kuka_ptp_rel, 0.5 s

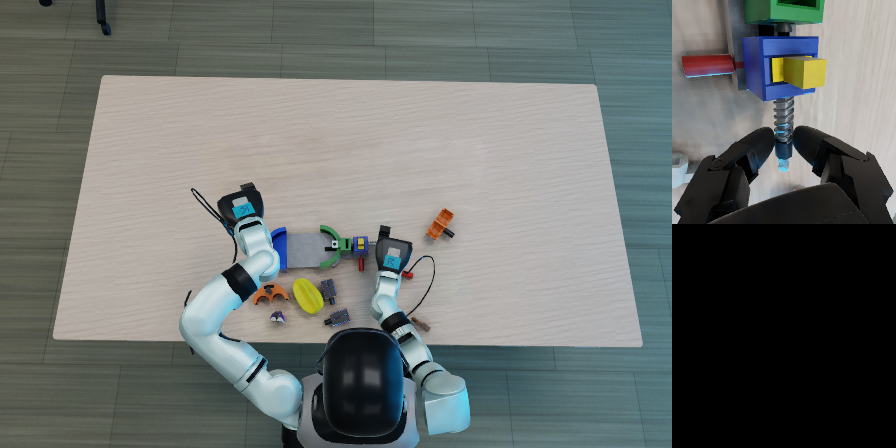R joints -37 3 20 39 -72 39 -28, 367 -70 52, 46 3 -89, 88 7 46, 15, tips -10 71 124, -9 93 122, -47 42 56. L joints -110 72 -94 -10 -14 71 -17, 351 232 256, -1 0 -100, 98 19 -1, 94, tips 19 25 124, 20 136 130, 46 40 54. Camera 59 57 1200, 30 0 -95, 3 -100 1

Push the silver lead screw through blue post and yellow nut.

R: PTP_REL {A1 -1.11, A2 0.94, A3 -0.91, A4 3.71, A5 0.86, A6 -0.90, A7 -2.84}
R: GRIP(0.0)
